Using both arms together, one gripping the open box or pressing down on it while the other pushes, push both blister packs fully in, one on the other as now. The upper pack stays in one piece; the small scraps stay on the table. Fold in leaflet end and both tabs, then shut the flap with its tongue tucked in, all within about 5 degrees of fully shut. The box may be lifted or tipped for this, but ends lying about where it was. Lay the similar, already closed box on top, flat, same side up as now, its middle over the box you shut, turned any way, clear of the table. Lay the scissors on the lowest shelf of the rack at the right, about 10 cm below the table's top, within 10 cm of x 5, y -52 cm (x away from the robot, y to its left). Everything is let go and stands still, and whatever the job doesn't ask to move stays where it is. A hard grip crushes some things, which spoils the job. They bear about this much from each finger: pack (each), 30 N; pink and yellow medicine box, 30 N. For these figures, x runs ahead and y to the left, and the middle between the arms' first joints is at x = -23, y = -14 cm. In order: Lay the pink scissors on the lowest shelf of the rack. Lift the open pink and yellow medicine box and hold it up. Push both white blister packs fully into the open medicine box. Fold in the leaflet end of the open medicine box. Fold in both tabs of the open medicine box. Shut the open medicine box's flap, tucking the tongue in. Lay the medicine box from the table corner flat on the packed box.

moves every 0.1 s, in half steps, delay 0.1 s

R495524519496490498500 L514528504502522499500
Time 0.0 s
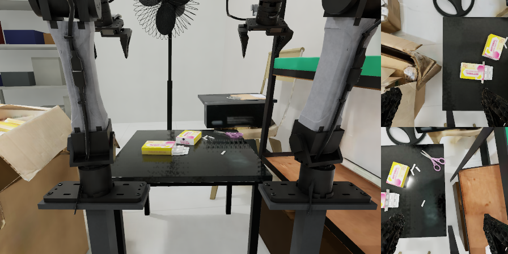C515 R552493428502588548600500496094 L438492429499588548600501500094

R493550539491480496500 L525556506502542496500
R485588569485464495490 L541586511508570493500
R478614594482452492490 L552584521519588489500
R473624608483442494489 L562582526527600487500
R469622613485436495494 L568578532531606486500
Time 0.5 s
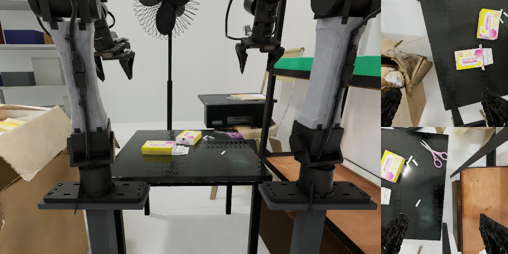C515 R551510440499593536599496514082 L444513428520591538594494466094

R469618613488434495490 L569580534532610484500
R468618611488434495493 L567588535529610483500
R468616611486434496490 L565598532527610482500
R471608617489434497493 L566600526526608480500
R473602616490434499490 L568598521526608480500
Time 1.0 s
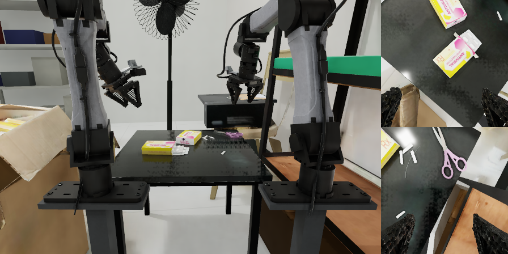C515 R547536458494598520589497546068 L453532431546586524560490421094

R475604607487434498494 L572600516525608479500
R476592586487442498493 L568590509522600478500
R481580559485450497500 L560576507520590479500
R490546515483466498500 L541534511519562482500
R493518492485478502500 L526500513519536484500
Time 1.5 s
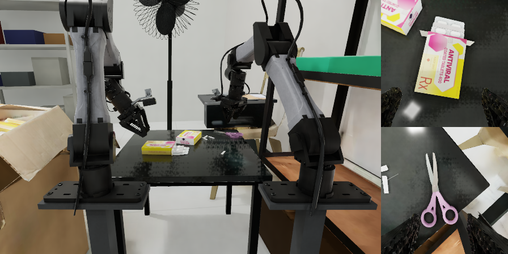C515 R543558482492599514568495573057 L463556434559580494499493400094

R497502474486488504500 L518480508513518486500
R498500476488492503500 L516480504506508487500
R497502479489494504500 L516480504502504487500
R497502479489496504500 L515480503500502488500
R497502483490498503500 L514484501498502489500
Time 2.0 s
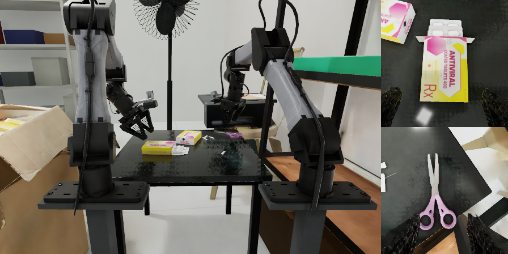C515 R542557481491599511564498577057 L464555436561579496492501400094

R499506487492498502500 L512490493495502491500
R502508492494500501500 L509496488493500495500
R501508495 L505500485492500498500
R502504499 L503502489493500500500
L500504493
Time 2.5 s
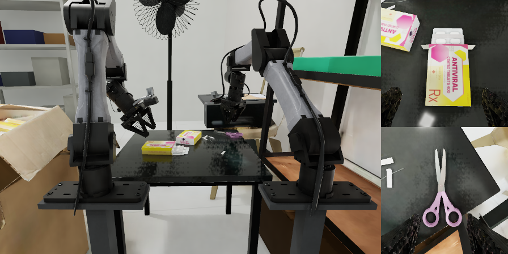C515 R542558479490599506564502577057 L466553435564577495491501400094

R499498503 L500504496
hold
hold
hold
R494518501502496499495 L503522498500500500495
R489538502502492499495 L506542494500500500495
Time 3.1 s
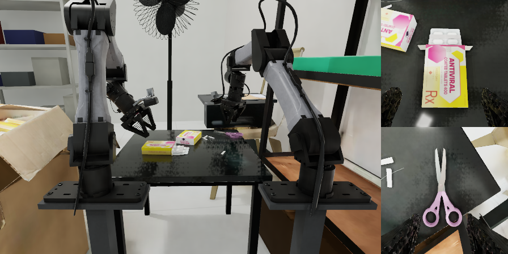C515 R542558479490599507564501577056 L466554435564576494491499400093

R488554503502492499491 L508560493
R490562503502494499492 L507570496
R491562505503494501495 L503568505
R490562506 L500562512508498502500
R490546506 L498544513508496502500
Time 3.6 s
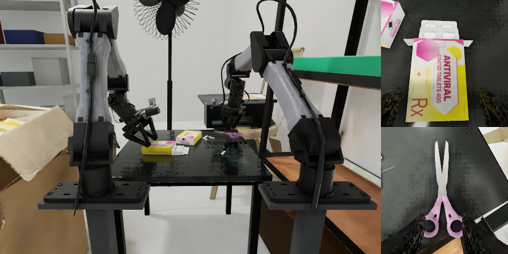C515 R543567479490599506562502578045 L467564433565576491490496401090

R491530508 L499528510508496502500
R491518505 L498518508506496503500
R492514502 L499514505
R491514501 L499512503
R492514498 L498512501
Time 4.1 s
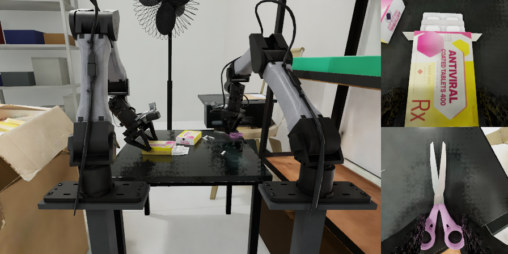C515 R542569480489599507562501579045 L467566434564576493491498400090

R492512498500498500495 L498510501503498501495
R492508498500498500495 L498506504503500501495
R493504500500498500491 L498502504503500501491
R497502499500500500491 L498500501501500502491
R499502498499500498491 L499500498500500500491
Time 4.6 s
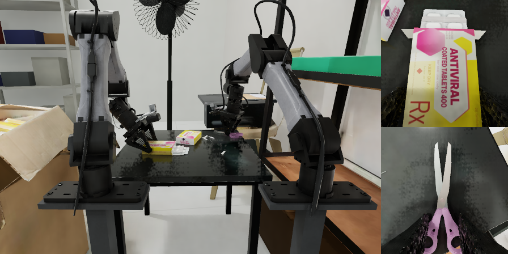C515 R541570479489599507561501579035 L467567434564576494492499400081

R502502499499500498491 L499500498498500501491
R502502499499500498491 L499500498500500500491
R503502501500500500491 L499500498500500500491
R503500501500500500491 L499500498500500500491
R503500501500500500495 L499500498500500500495
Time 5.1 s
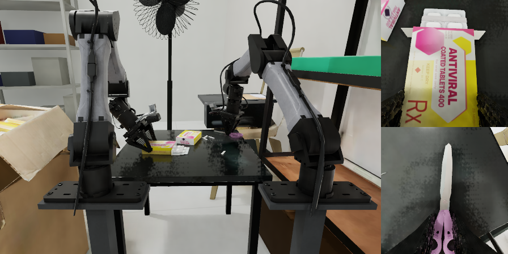C515 R541570479489599506561501579023 L467567434564576494492499400071

R503500501500500500495 L499500498500500500495
R503484501500500500495 L499484498500500500495
R503468501500500500506 L499468498500500500506
R502448503 L499450498
R502430503 L499430498
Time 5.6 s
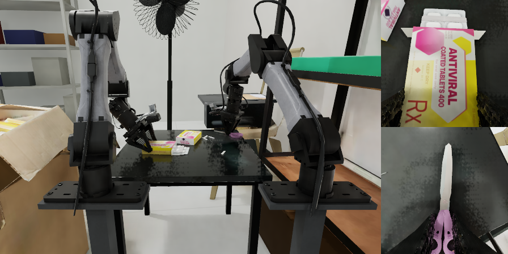C515 R541569479489599507561501580023 L467567433564576494492499400071

R502426499 L499418503
R504432491 L500414507
R505454485 L499434503
R505466485 L499452498
R506478487 L501466497
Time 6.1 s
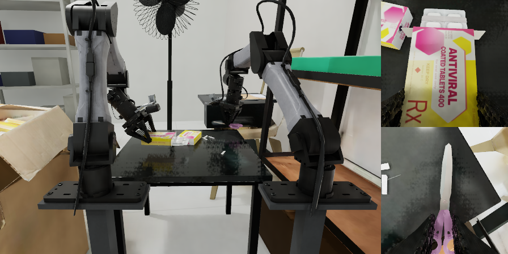C515 R541560481489599508560500580023 L467559434564577494492499400071

R506480490 L501468502
R505480493 L500468504
R504480495 L499468505
R503480498 L499472505
R503480501 L499480503
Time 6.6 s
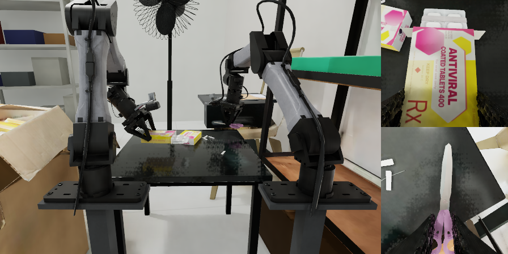C515 R541560479489599506560502580023 L467556434564577494492499400071

R502488499 L502492499
R502492499
R500494500
R500492500
R501494502
R501494502
R501494502
R499494503
R501494502
R501494502
R501494502
R498494501
R500494500
R501494502
R501494502
R500494500
R498494501
R501496502
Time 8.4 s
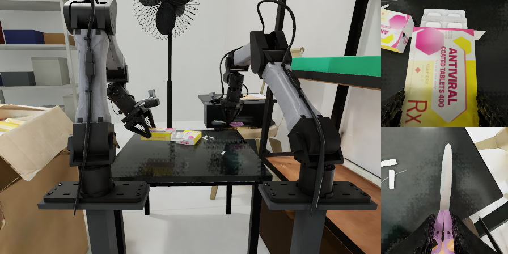C515 R541558479489599506560502580023 L467555434564577494492499400071

hold
hold
hold
R510502473504514491500
R523500447509528483500
R541496411516550472500
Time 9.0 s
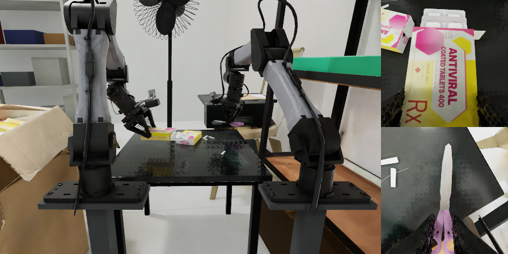C515 R543559473492600503563502577023 L467555434564577494492499400071

R547484410532566463500
R551484410539576456500
R557488411542582452500
R569496416542588450500
R578502415542590450500
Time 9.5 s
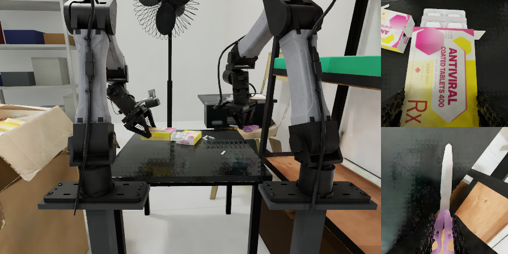C515 R551555445520597513584476548023 L467555434564577494492499400071

R595508417538578457500
R608510419533562465500
R628522430525542476500
R644534441520526483500
R638558466515516486500
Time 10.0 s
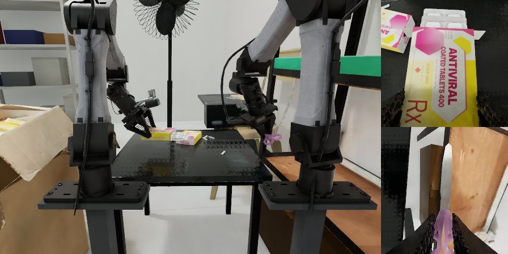C515 R571559425541590514589457513023 L467555434564577494492499400071

R615574486512504488500
R586592512510496489500 L509492495498492497500
R571604526509492492500 L517486490499484494500
R559614530508492493500 L528472481500470488500
R550614531509492495500 L539458480504460486500
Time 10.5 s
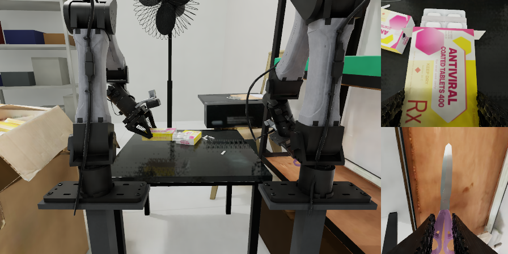C515 R588574419544589512589454509023 L469555432565575496496497400071

R533590532511494496500 L543448486507454484500
R521568532512494497500 L544450495506452483500
R511560526512496497500 L534460503504456484500
R507566517509498499500 L526468508504462486500
R504556502 L515478517504474491500
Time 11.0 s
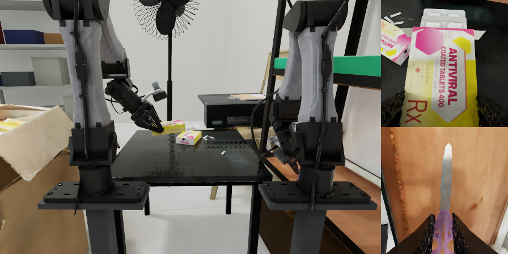C515 R593588423545588516587453511023 L476547426570570513521497402071

R503538498 L507484519505484493500
R504516500 L500490521507490496500
R505508497 L499494514506494499500
R502508492500502500520 L499494510506496499500
R502510492500502500520 L499494510507498500500
